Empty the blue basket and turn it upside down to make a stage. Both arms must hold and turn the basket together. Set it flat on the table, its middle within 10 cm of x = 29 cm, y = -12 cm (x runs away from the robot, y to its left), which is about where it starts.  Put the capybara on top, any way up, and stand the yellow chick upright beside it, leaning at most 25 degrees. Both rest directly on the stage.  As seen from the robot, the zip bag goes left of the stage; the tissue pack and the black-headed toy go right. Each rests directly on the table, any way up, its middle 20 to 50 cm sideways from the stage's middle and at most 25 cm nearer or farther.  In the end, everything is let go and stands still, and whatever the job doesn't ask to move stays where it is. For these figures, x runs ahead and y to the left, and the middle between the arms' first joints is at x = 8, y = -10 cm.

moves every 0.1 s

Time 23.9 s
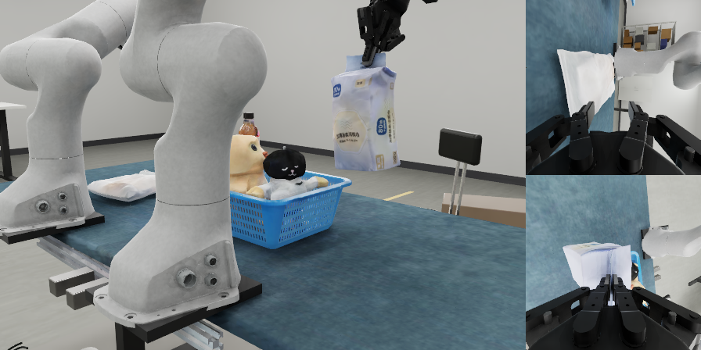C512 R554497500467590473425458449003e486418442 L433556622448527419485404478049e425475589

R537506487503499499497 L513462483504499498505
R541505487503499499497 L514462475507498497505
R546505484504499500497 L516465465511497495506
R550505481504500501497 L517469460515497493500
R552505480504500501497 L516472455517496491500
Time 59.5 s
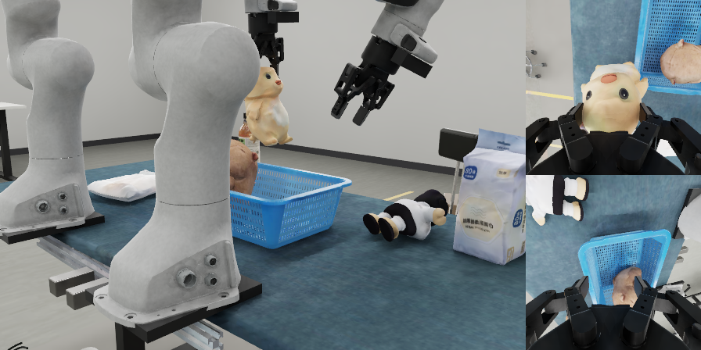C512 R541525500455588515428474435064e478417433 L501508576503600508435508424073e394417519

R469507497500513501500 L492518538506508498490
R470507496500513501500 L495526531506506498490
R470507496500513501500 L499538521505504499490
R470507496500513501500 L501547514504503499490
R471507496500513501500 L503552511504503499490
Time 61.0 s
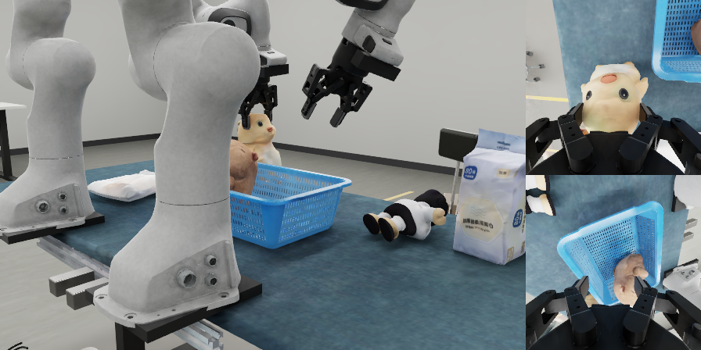C512 R529525499458587525416473453064e465417424 L497539586504599510430510429073e404419531

R488508497500505500500 L504515504503499498490
R488507496500505501500 L504516504503499498490
R488507496500505501500 L504516504503499498490
R489507496499504501500 L505514503503499498490
R490508496499504501500 L505511503503499498490
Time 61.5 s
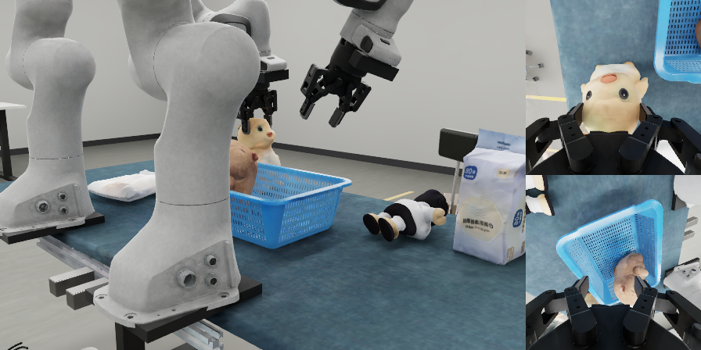C512 R528525499458587525416473454064e465418423 L497542587504599511430510429073e405419532

R490508496500504501500 L505508503503499498490
R490508496500504500500 L505507503503500498490
R490508496500504500500 L505506502502500498490
R490507496500504500500 L505506502502500497490
R490507497500504501500 L505506502502500497490
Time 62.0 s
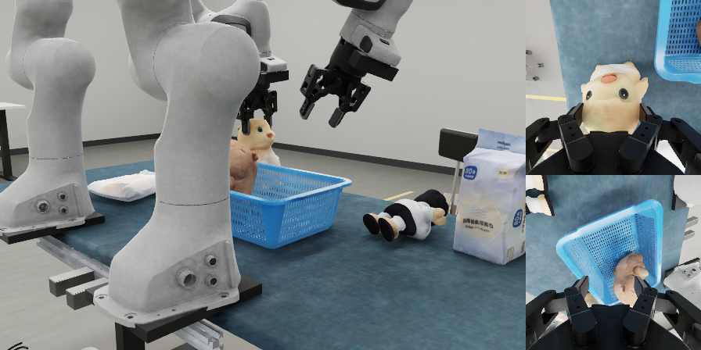C512 R528525499458587526415473454064e464418423 L497542587504599511430510429073e406419533

R491507497500504501500 L505506502502500498490
R491508497499503501500 L504507502502499498490
R491508496499503501500 L504507502502499498490
R491508496499503501500 L504507502502499498490
R491508496499503501500 L504507502502499498490
R491508496499503501500 L504507502502500498490
R491508496499503501500 L504506501
R492507497500503500500 L503504501
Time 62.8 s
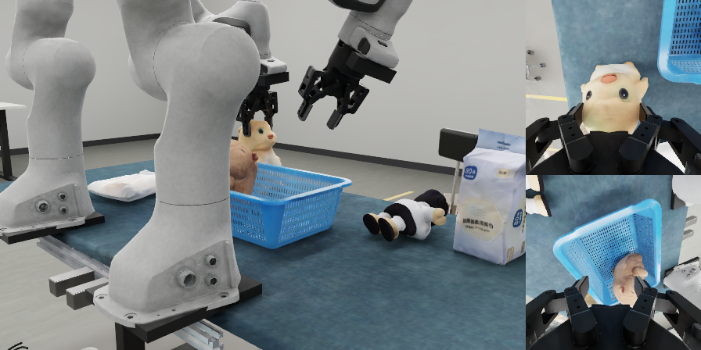C512 R527527499458587525415472455064e464418423 L498543587505599512430512429073e406420533

R494504498 L503502500
R497501499 L502502500
L502502500
L502502500
L502502500
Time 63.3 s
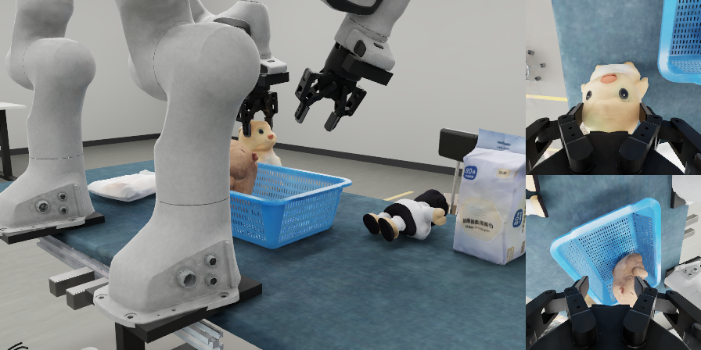C512 R526527498458587526415472456064e463418422 L498543587505599512430512429073e406420533

L502502500
L502502500
L501501500
hold
hold
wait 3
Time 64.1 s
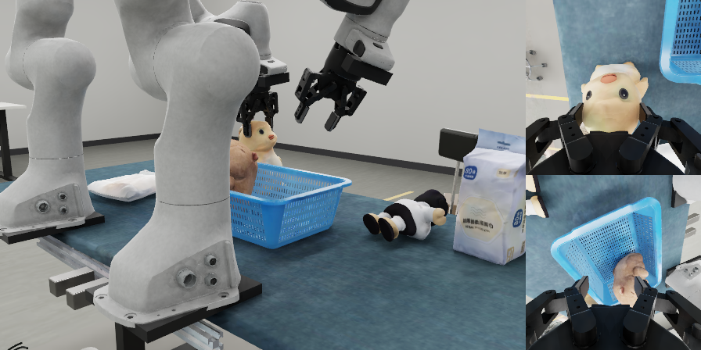C512 R526527498459587527414473457064e462418422 L498544588506599513430513430073e406420533

L501501499500500500514
L501501499500500500512
L501501499500500500512
L500501500500500500506
hold
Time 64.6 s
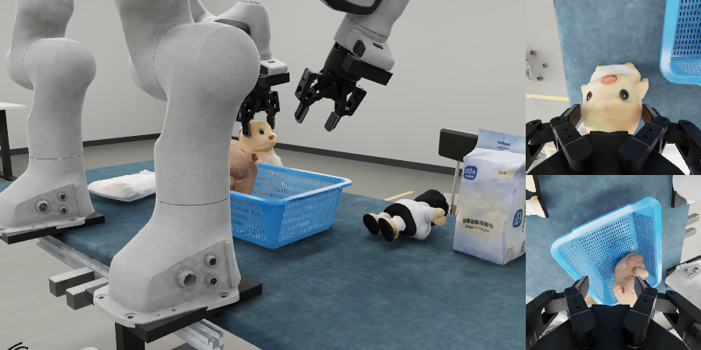C512 R526527498459587527414473457064e462418422 L498544587506599513430513430085e406420533

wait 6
R499501500 L499496499
R497501501 L499491499
R494503502 L499481497
R491505504 L498470496
R487507506 L497459494
R484508507 L495452491
R481509509 L492455485494502501500
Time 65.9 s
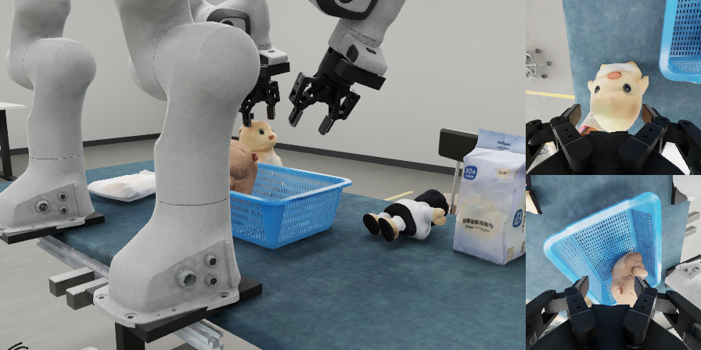C512 R522530500458587527414472457064e462418422 L499536588507599514431515429085e403419530

R478509510 L490462480490505502500
R476509511 L487475472483508502492
R475510512 L486486468478511502492
R475510512 L486493465475513502490
R476510512 L487496463473514502495
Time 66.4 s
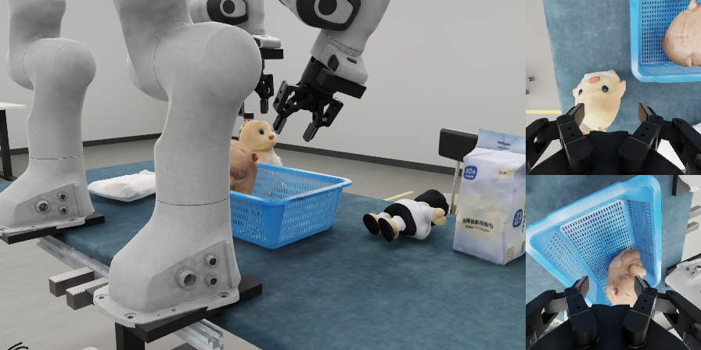C512 R514534503458587527414472457064e460418422 L493530580504600494426499433073e399418526

R476510511 L489496462472514501491
R476509511 L492496461471514500495
R476509511 L493498461471514500492
R475509512 L495499461472514499500
R475509512 L494503461476512499493
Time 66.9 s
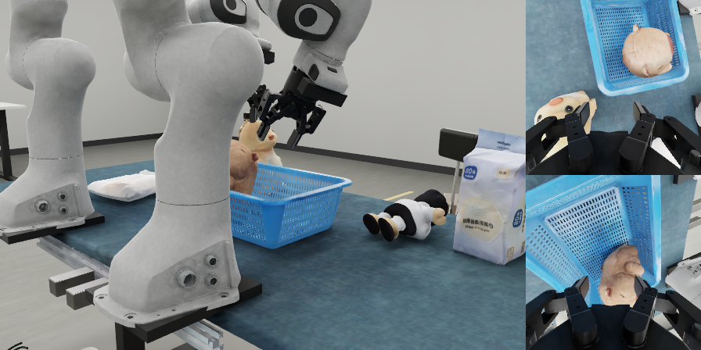C512 R506538507458587527414472457064e459419421 L487532568499594465418479447061e400418528

R475510512 L493506460480510498500
R477509511 L491509460486508498500
R480508509 L489510461490506497500
R484506508 L489508465493504497500
R487504506 L490506469495503497500
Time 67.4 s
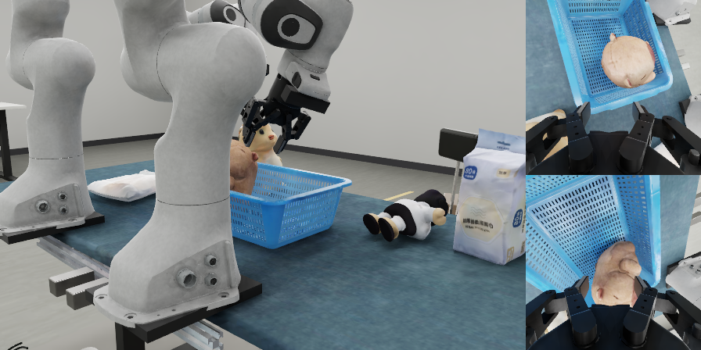C512 R499541510459587527414472457064e459419421 L482539558494588453416470455059e402418530

R490503506 L493503473497502496500
R491502505 L495501476498502495500
R492502505 L496499478498502495500
R493501505 L497498480498502495500
R493501504 L499497483498502495500
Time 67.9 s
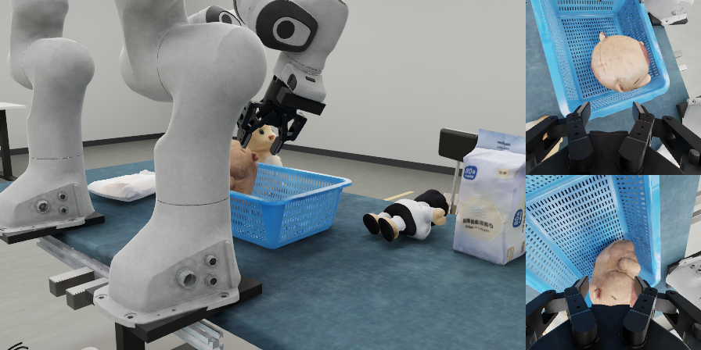C512 R498542511459587527414473457064e459419421 L479542553493588452416469455059e401418528

R493501504 L499497484499501495500
R493502504 L500497484499501495500
R493502505 L500497483499502495500
R494501504e499500503 L500496484498502495500
R494501504e499500503 L502494486498502495500
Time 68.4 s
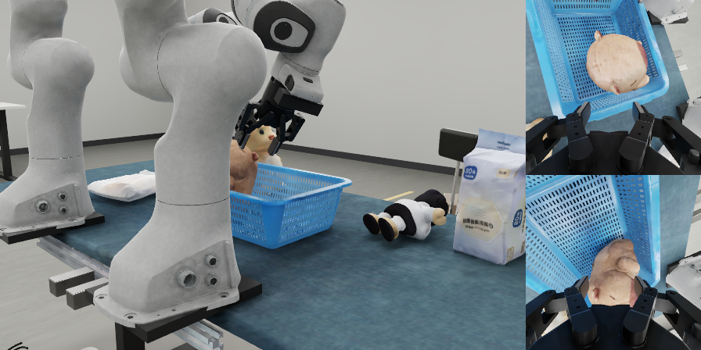C512 R497542511459587527414473457064e459419421 L477544551493588452416469455059e400418527

R496501503 L503493488498501495500
R498500502 L504492489498501495500
L504492490498502495500
L504493490499502495500
L504493490499502495500
L504493490498502495500
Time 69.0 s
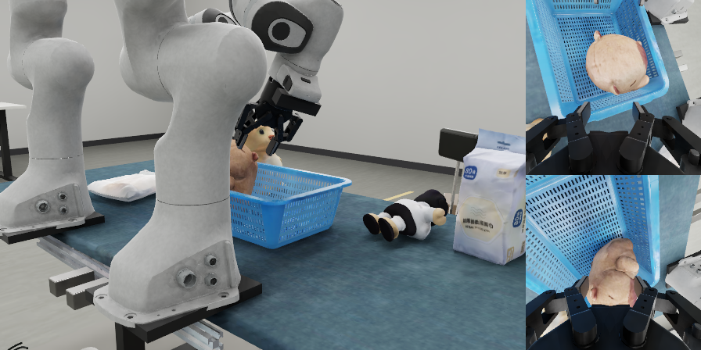C512 R496542512459587527414473457064e458419421 L477544550494588452416470455059e400418527

L504492490498502495500
L504492490498502495500
L504492490498502495500
L504492490498501495500
L504492490498501495500
L502493491499501496500
L502495493499501497500
L502495493499501497500
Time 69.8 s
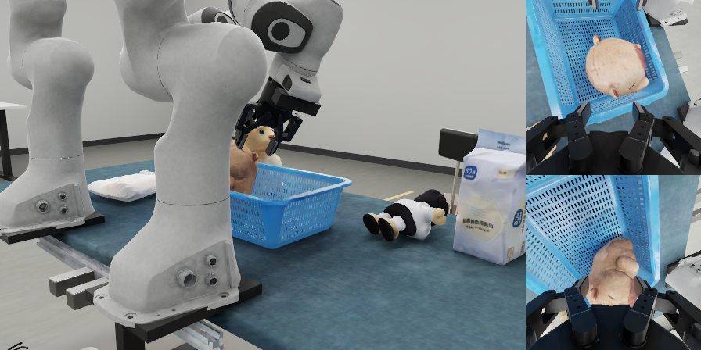C512 R496542512459587527414473457064e458419421 L478543549495588452415471456059e399418526

L502496494499501497500
L502496494499501497500
L502496494499501497500
L502496494499501497500
L502496494499501497500
L502496495
L501497497
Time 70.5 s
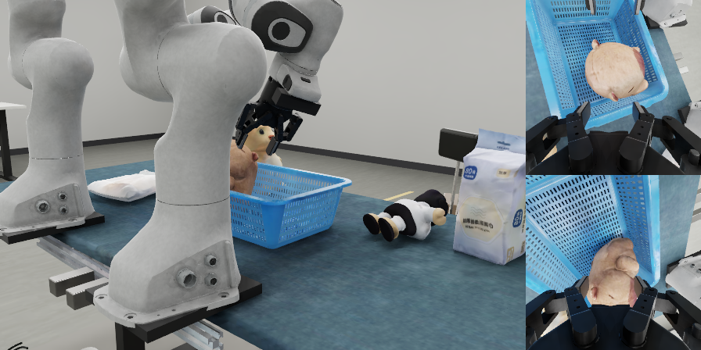C512 R496542512459587527414473457064e458419421 L478542548496587452414472457059e398417525

L500498499
hold
hold
hold
hold
hold
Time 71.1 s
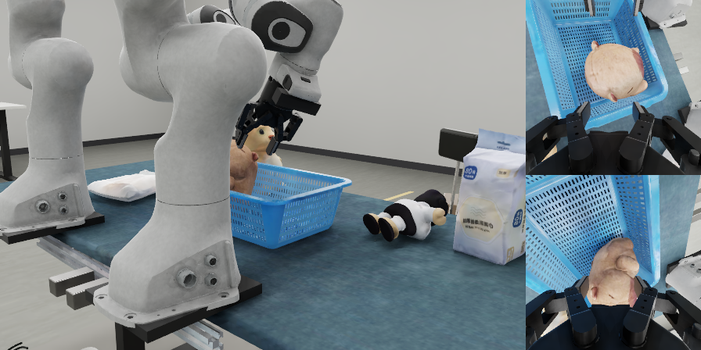C512 R496542512459587527414473457064e458419421 L478542548497587452414473457059e398417525

hold
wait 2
R498504501 L500504498
R497507501 L499507497
R493516502 L497516493
R490524503 L496523490
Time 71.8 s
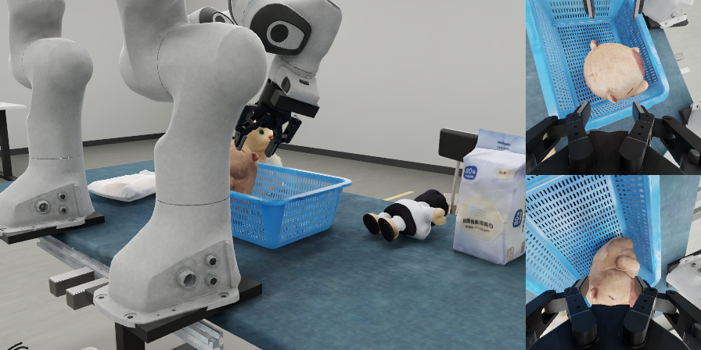C512 R495544513459587527414472458064e460418423 L478544547498588452414473456059e398417525

R486531503 L495530487
R485536501 L495535486
R486534501500497500500 L498533485
R488530501500497499500 L500529485
R491521504500497499500 L504520486
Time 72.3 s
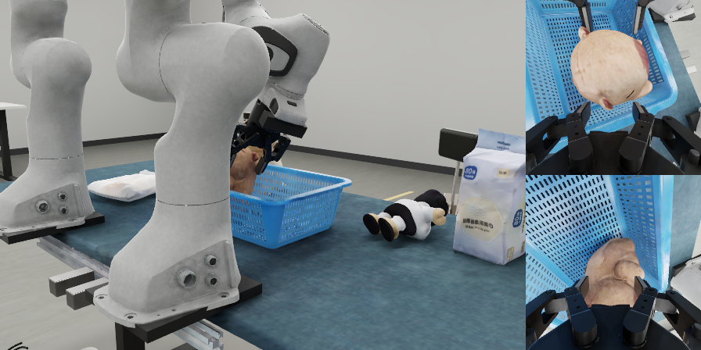C512 R489554515458587526414471458064e466417431 L475554542498588452414474456059e401418526

R493514506501497499500 L506514486
R496507507502497499500 L507509488
R498504507502498499500 L506507490
R498502508502498499500 L507506489
R497501509502498499500 L507505488
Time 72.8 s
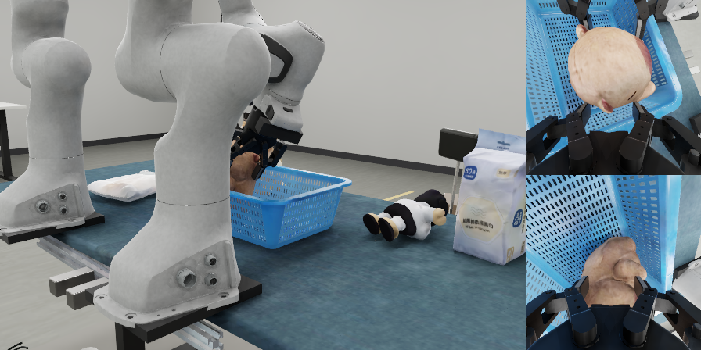C512 R488557516458587525414471459064e468417434 L476555540498588453414474456059e402418527

R497496508502497499500 L507499488
R497490507502497499500 L506494488
R497475507502497500500 L506479489
R497461506502498500500 L506465488
R497445506 L505449488
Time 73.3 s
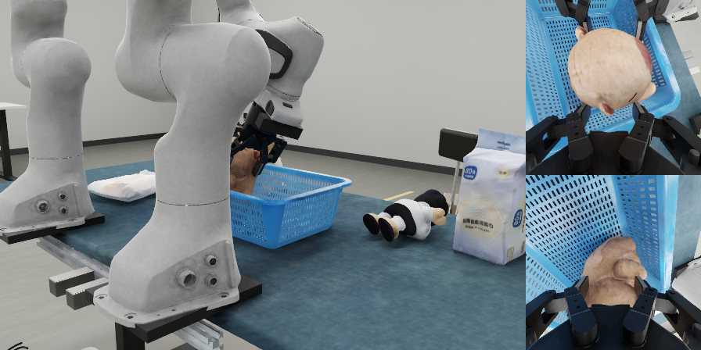C512 R488553517459588525414471458064e466417431 L476552540499588453414475456059e399418525

R497434505502498500500 L505438488498499502500
R496428505503498500500 L504432488498500503500
R495426504503498500500 L503431488498500503500
R494429503e456519457 L502434487498500504500
R493433502e462519464 L501439487498500504500
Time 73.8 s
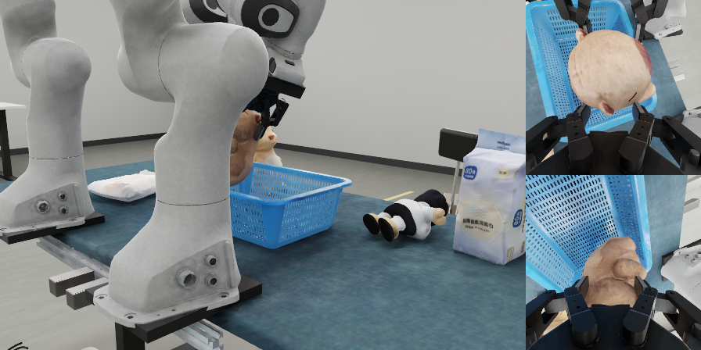C512 R489533517459588525414472457064e454421416 L477531541501588453414477455059e388417515

R493445502 L501451487498501504500
R493457503 L501463487498501505500
R493471503 L501477487498501505500
R493480503 L501487487497501505500
R493486503501498502495 L501492488497500506500
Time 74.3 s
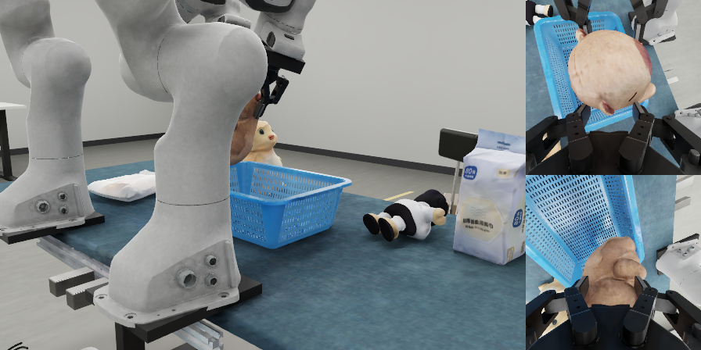C512 R489523517460588526414473457063e448424411 L477521540502588453413478455059e382417511

R493487503501498502495 L501494488497500506500
R493487504 L502494488497500505500
R494487504 L502494488497501505500
R494487504 L502494488497500505500
R494487504 L502494488497500505500
R498487506 L507494490497500505500
R502487508 L511494491497500505500
R513488513 L522494496497500505500
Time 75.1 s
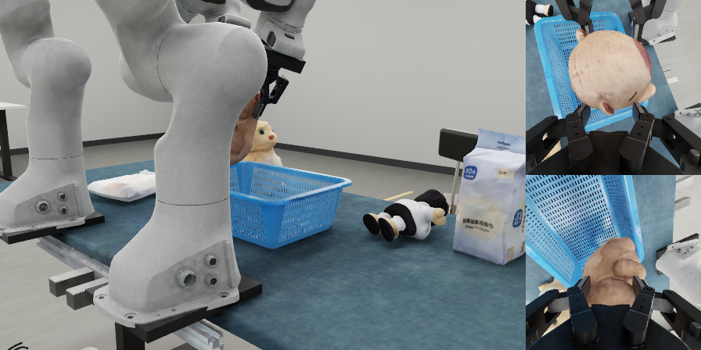C512 R489523517460588526413473457059e448424412 L477521541502589454413478455059e383417512

R524488518501497502500 L532494501497500505500
R534490522501497502500 L542496506497499506500
R540492526501496502500 L548498509497499506500
R544495528501496502500 L552500511497499506500
R546496529501495502500 L554502512498499506500
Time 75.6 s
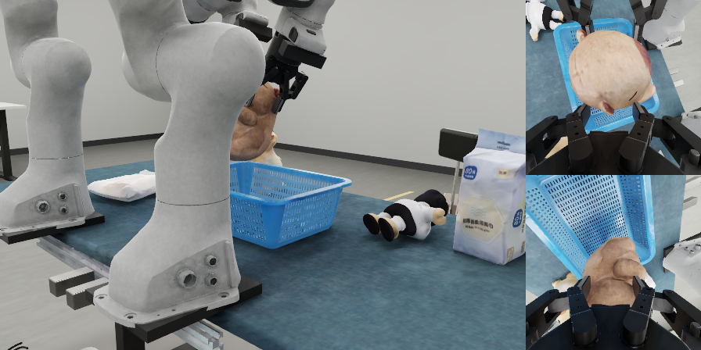C512 R501521522460588526414473457059e456420420 L489519546502588453414478454059e392417519

R547497529501495502500 L555503513498499505500
R547497530501495502500 L555503513498499505500
R547497530501495501500 L555503514498499505500
R546497529501495501500 L555503513498499505500
R546497529501495501500 L556502513498499505500
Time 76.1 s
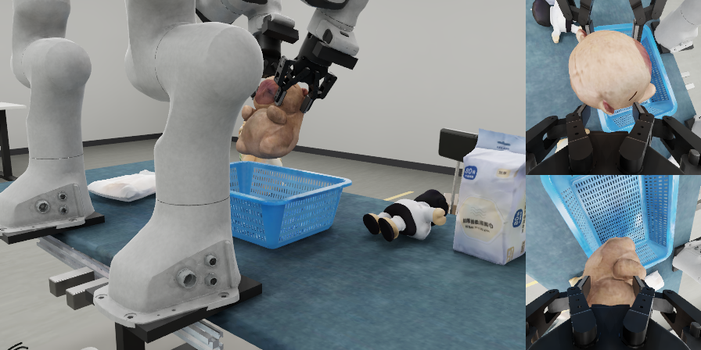C512 R518521530459588525415472456059e470417433 L505519554503588452415477452059e405419530

R546496528501495501500 L556502512498499505500
R546496527501495501500 L555501512498499505500
R545496527501495501500 L555501511498499505500
R544495526501495502500 L554501511498499505500
R544495526501495502500 L554500511497499505500
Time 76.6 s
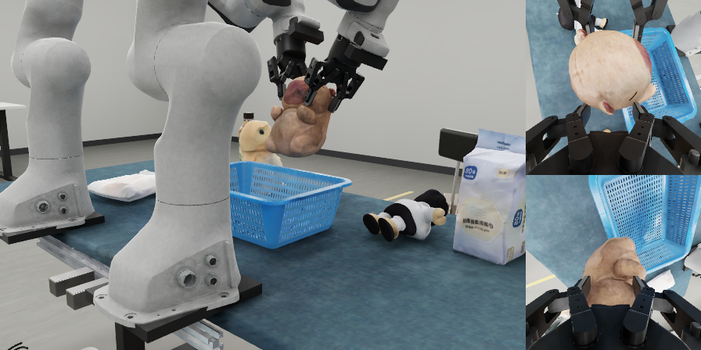C512 R535521538459588525415473455059e483418444 L522519561504588453416478450059e416425540

R540498524501495502500 L550505509497500505500
R538502523500495502500 L547509508497500505500
R529514520500495502500 L538521504497500505500
R522523517500495502500 L531530502497500505500
R515532514501495502500 L524539499497500505500
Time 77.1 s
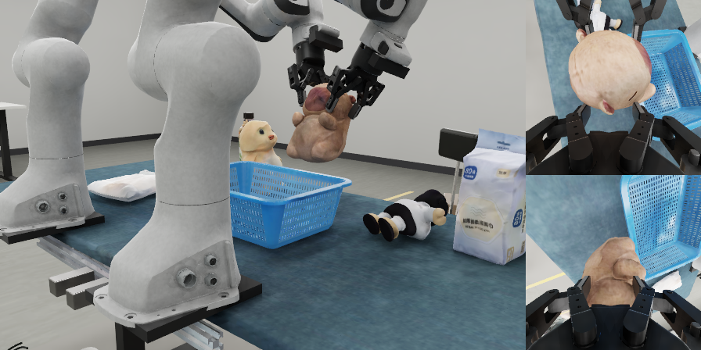C512 R546527544458587524416472454059e495422452 L533525566504588452417476450059e427433548

R512537512501496501500 L522544498498500505500
R512540512502496500500 L521547498499500504500
R512540512502497499500 L522547498
R511538513503497499500 L521545498
R510534513503497499500 L520540499
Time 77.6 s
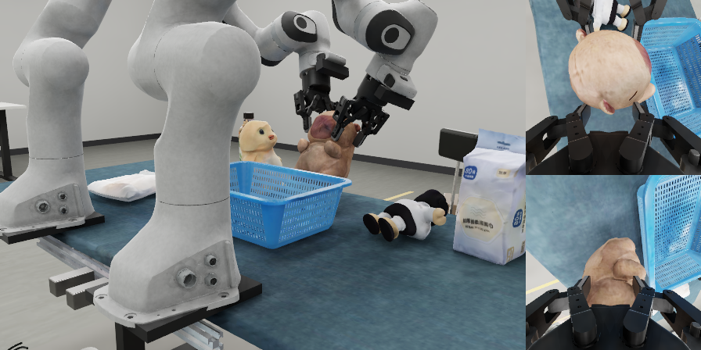C512 R550544545457587522417470453059e504427459 L537542567501588452418474450059e434440553

R508526514503497499500 L518533499
R507520514503498500500 L516527499
R505515514504498500500 L515522499
R504511513504498499500 L514518499
R503508513504498499500 L513515498
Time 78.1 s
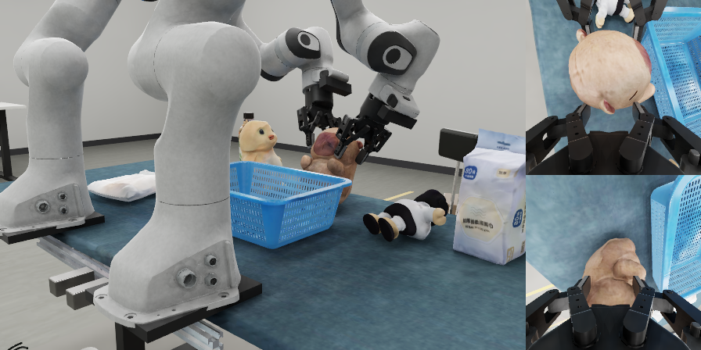C512 R552554545456587521417470453059e509431463 L539551568501587452418473450059e438445555

R503506512504498499500 L513513498
R502504512503498499500 L512511498
R501503512503498500500 L511511498
R501504512503498500500 L511511497
R501505512504498499500 L511512497
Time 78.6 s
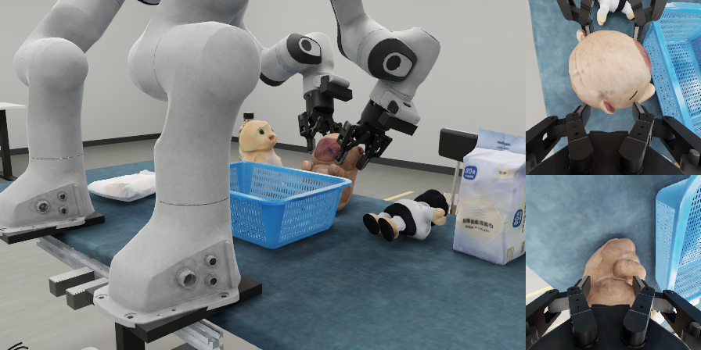C512 R552557546456587521417470453059e510432464 L539554568501587451418473449059e439446556

R501503512504498499500 L511510497
R501501511504498499500 L510509497
R501500511503498499500 L510507497
R501500511503498499500 L510507497
R501500511503498499500 L510507497
R501500511503498499500 L510507497
R501500511503498499500 L510507497
R500500511503498499500 L510507496
R500500511503498499500 L510507496
R502500509503498499500 L508507498
R504500507503498499500 L507507500
R508499502503498499500 L502507504
R512499497504498499500 L497506508
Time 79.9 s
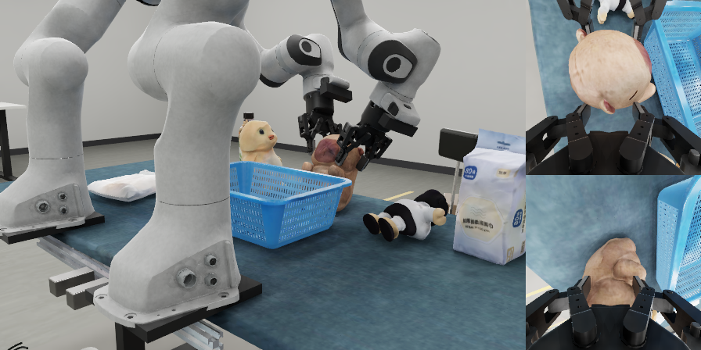C512 R553558546456587522417470452059e511432465 L539555569501587451418473450059e439447556

R511496489505495498500 L490504506499498501500
R509493481507492498500 L483501504498495501500
R500487472510487497500 L474495495497490502500
R490481464512484496500 L467488488496485503500
R480474458513481495500 L462481482496482504500
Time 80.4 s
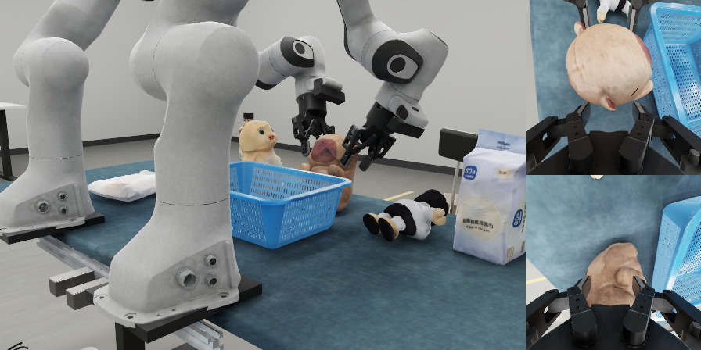C512 R554557541456586524423477441059e510431462 L534555567504586449422471444059e436443555

R473469455514480495500 L459477477496480505500
R469466453514479494500 L457476475496479506500
R467466452514479494500 L456477474497479506500
R467467451514479494494 L456478473497479506495
R467468452515479495494 L457479473497479506495
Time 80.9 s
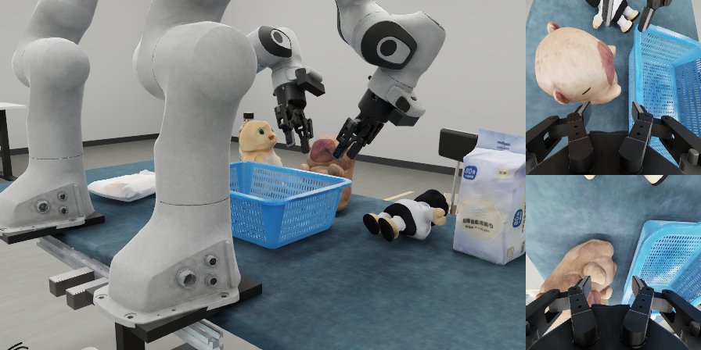C512 R545548529454585527439493421055e500423452 L522548558512583446439463430056e425431547

R467469452515479495495 L457479473496479506500
R468470452515479495500 L458479474496479506500
R470473453516480494500 L458480474497479506500
R471474453517481494500 L459480474497479506500
R477480454519483495500 L459481476496479506500
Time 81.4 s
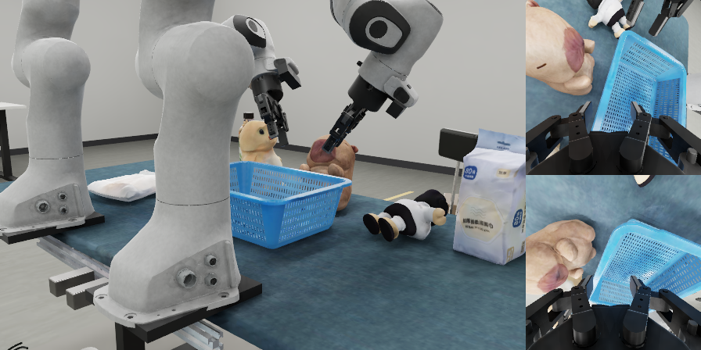C512 R537541516452582530460511409052e488418443 L509541548521580444459456420054e411422536

R481486455521484496500 L459482479495479506500
R487492457524486497495 L459487488492480506495
R491497459526487497495 L459492495489480506495
R494500461527488498495 L458498504484481505495
R495501462528488498500 L458501508480482505500
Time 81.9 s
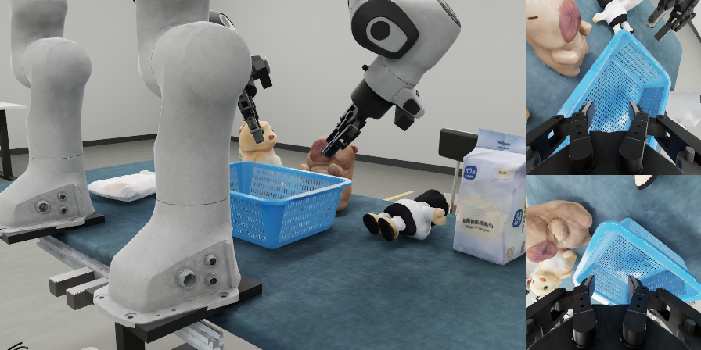C512 R535540503448573544476537410046e483417437 L496539545531575441481444419048e400418527

R495501464528489498500 L459502511478484504500
R496502466528489498500 L461502511477485503500
R496503467528488498500 L463502511477485502500
R497504468528488499500 L465502510477485501500
R498505468529488499495 L466503511476486501495
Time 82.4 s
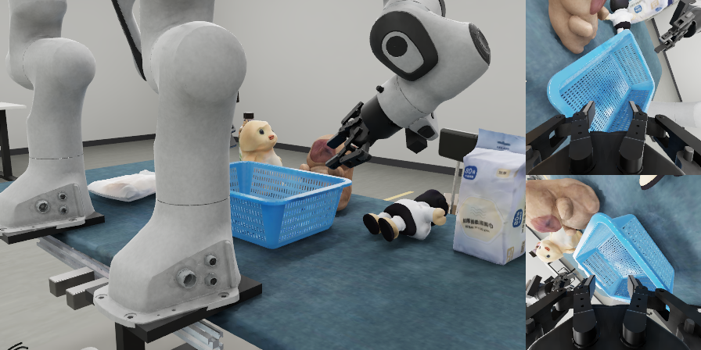C512 R534541490442558558489564424045e490418435 L480541550543560432500425434046e397418531

R500504469529489499495 L466504511476486501495
R503504470529489499494 L467505512476486501495
R505505470529489499500 L468505513476485500500
R506511474529489498500 L470509511476486499500
R506516477529489497500 L473513508476487498500
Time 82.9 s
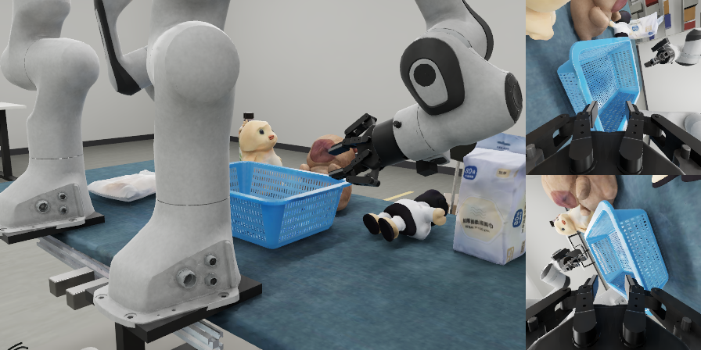C512 R534544481436538567498586448038e505423437 L467543554556542429513411457040e397419539

R505523483528489496500 L478521503477488497500
R505525489526491496500 L484525500479490495500
R505522493522493497500 L490523498483493495500
R506518496519494497500 L494521498485494495500
R506513498517495497500 L497517499487495495500
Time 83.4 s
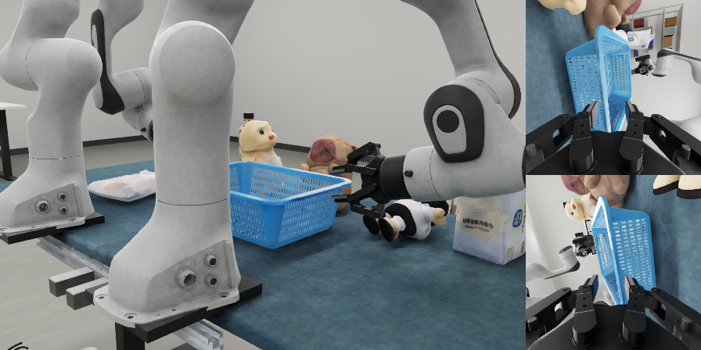C512 R535554478431525568505595471038e523433439 L460552553566528430515404476040e402424553

R507509498515497498500 L498513502489496495500
R506505498514498498500 L499511503490497495500
R506503497512498498500 L500508505491498495500
R505501497510499498500 L501506505492498495500
R505501497510499499500 L502506505493498495500
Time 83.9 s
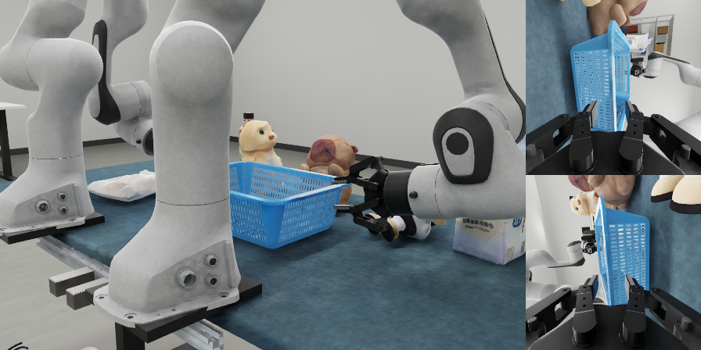C512 R536558478429519568508598481038e530439440 L459557552569522431513402483040e404429560

R504500497510499499500 L501506505493498495500
R504501497510499499500 L501505504492498495500
R503499497509499499500 L501503505493498496500
R503497496507500499500 L502501505494499496500
R503495496506500499500 L503499505495499496500
